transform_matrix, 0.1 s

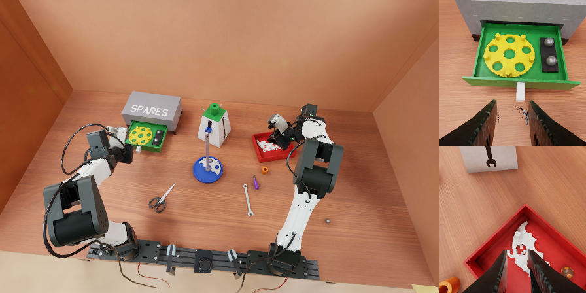R 477 -234 99, 32 58 -75, 88 -48 0, 21. L 359 339 117, 75 -4 -66, -5 -100 0, 30. Camera -132 -47 920, 55 3 -83, 9 -100 2
right matrix: 0.363 0.876 0.317 0.477 0.660 -0.482 0.576 -0.234 0.658 0.000 -0.753 0.099; gripper: 0.021
left matrix: 0.664 -0.046 0.746 0.359 -0.029 -0.999 -0.036 0.339 0.747 0.002 -0.665 0.117; gripper: 0.030

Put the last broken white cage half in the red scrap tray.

right matrix: 0.273 0.918 0.287 0.446 0.662 -0.396 0.636 -0.153 0.698 0.016 -0.716 0.122
left matrix: 0.664 -0.047 0.746 0.359 -0.030 -0.999 -0.036 0.339 0.747 0.002 -0.665 0.116
